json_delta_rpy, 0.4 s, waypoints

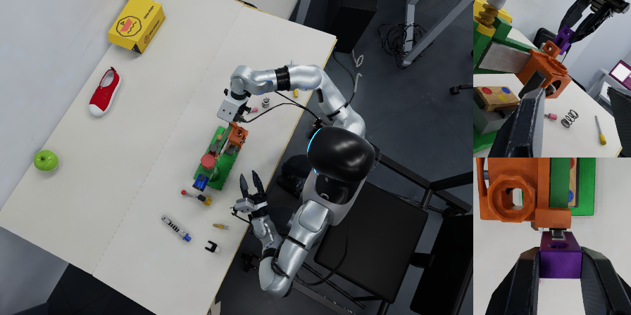R 340 -59 193, -1 28 -96, 100 2 -1, 22. L 210 94 173, 70 -70 14, -63 -51 59, 39. Camera 156 274 1159, 11 -21 -97, -88 -47 0

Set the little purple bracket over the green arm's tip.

{"right": {"position": {"x": 1.0, "y": -1.2, "z": -5.0}, "rotation": {"roll": 0.0, "pitch": -0.2, "yaw": -0.1}, "grip": 0.00}, "left": {"position": {"x": 0.0, "y": -0.1, "z": 0.1}, "rotation": {"roll": 0.1, "pitch": -0.1, "yaw": 0.0}, "grip": 0.50}}
